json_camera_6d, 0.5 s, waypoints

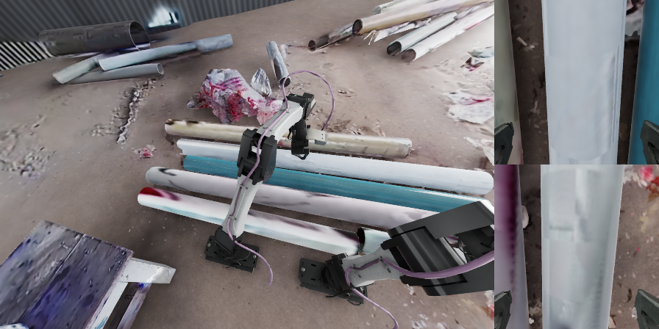R 607 249 487, 35 59 73, -23 81 -54, 90. L 245 -69 762, 39 55 74, -22 83 -50, 90. Camera 733, -12 -58 -81
{"right": {"position": [0.607, 0.249, 0.487], "rotation": [0.907, -0.020, -0.421, -0.233, 0.809, -0.540], "gripper": 0.090}, "left": {"position": [0.245, -0.069, 0.762], "rotation": [0.895, -0.027, -0.445, -0.225, 0.835, -0.502], "gripper": 0.090}}

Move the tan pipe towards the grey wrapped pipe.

{"right": {"position": [0.614, 0.251, 0.483], "rotation": [0.895, -0.001, -0.447, -0.268, 0.800, -0.537], "gripper": 0.090}, "left": {"position": [0.245, -0.065, 0.762], "rotation": [0.894, -0.029, -0.448, -0.232, 0.824, -0.516], "gripper": 0.090}}
